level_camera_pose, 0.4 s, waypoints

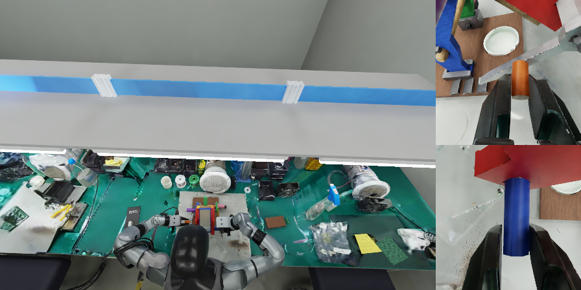R 46 995 259, -52 85 -3, -3 1 100, 19. L -149 1020 299, 86 50 12, 0 22 -97, 14. Camera 1090, 2 76 64, 100 -2 0
R512749315448585497497501600019 L463755325586550512500522403014

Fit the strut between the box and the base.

R512749315448585497497502600016 L463757324586552506500511401000
